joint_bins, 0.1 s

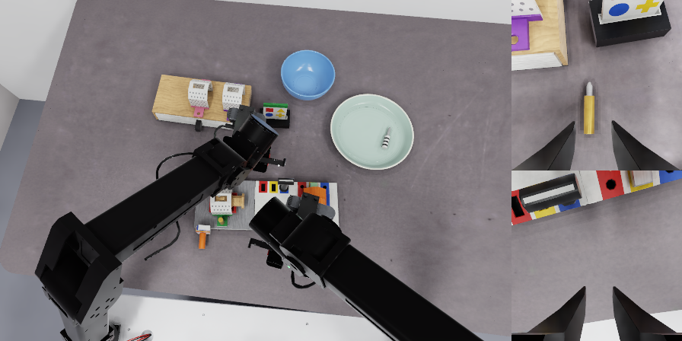R joints 52 97 76 -68 1 63, 188 -64 85, -1 0 -100, -19 -98 0, 22. L joints -37 119 87 -32 -13 -26, 421 45 47, 49 -7 -87, -13 -99 1, 28. Camera 144 5 763, 31 3 -95, 9 -100 0

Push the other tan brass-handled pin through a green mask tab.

128 128 128 128 128 128 60 128 128 128 128 128 128 78
